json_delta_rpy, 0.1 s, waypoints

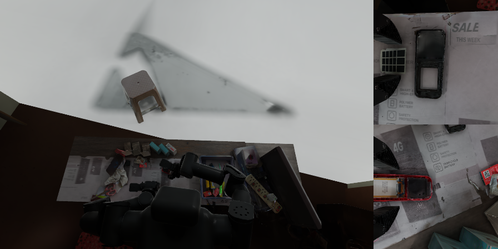R 294 82 32, 11 33 -94, 95 -32 0, 58. L 162 185 19, -1 0 -100, 100 3 -1, 51. Camera 72 -33 1373, 40 2 -92, 4 -100 0

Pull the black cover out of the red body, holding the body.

{"right": {"position": {"x": -1.6, "y": -1.6, "z": -4.3}, "rotation": {"roll": -0.2, "pitch": 0.5, "yaw": 0.2}, "grip": 0.55}, "left": {"position": {"x": 13.1, "y": -3.4, "z": 17.8}, "rotation": {"roll": -0.3, "pitch": -0.7, "yaw": -0.5}, "grip": 0.40}}
